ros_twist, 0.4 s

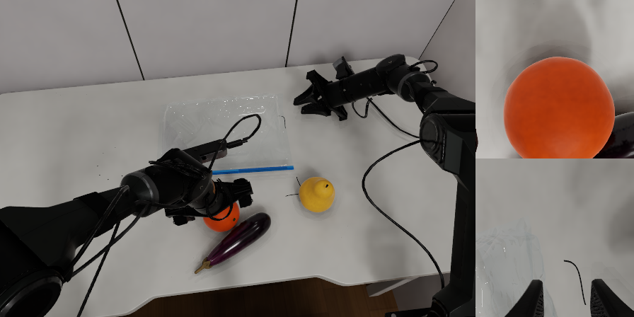R 533 -198 48, 25 71 -65, -26 -60 -76, 28. L 276 41 79, 16 -16 -97, 10 -98 18, 99. Camera 4 30 751, 49 -6 -87, -12 -99 0

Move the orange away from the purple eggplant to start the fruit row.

right_twist: {linear: {x: -0.060, y: -0.052, z: 0.080}, angular: {x: 0.00, y: 0.00, z: 0.00}}
right_gripper: {position: 0.051}
left_twist: {linear: {x: 0.009, y: -0.011, z: -0.068}, angular: {x: 0.00, y: 0.00, z: 0.00}}
left_gripper: {position: 0.100}
